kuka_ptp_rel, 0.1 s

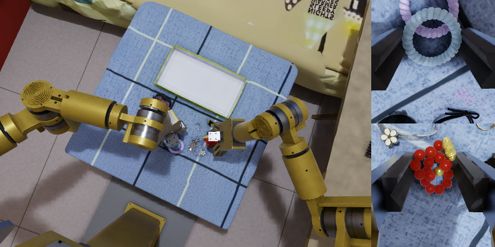R joints -25 73 36 -63 67 97 -62, 421 -116 21, -10 22 -97, 91 42 0, 37. L joints 12 104 -11 -53 -76 90 41, 369 12 18, -6 -9 -99, -85 53 1, 50. Camera 299 -74 1057, 13 6 -99, 42 -91 0

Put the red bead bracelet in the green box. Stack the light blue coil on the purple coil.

R: PTP_REL {A1 1.61, A2 0.22, A3 0.83, A4 0.64, A5 -0.04, A6 1.29, A7 2.83}
R: GRIP(22.8)
L: PTP_REL {A1 -1.25, A2 2.80, A3 0.96, A4 4.17, A5 -1.14, A6 0.12, A7 9.56}
L: GRIP(33.5)
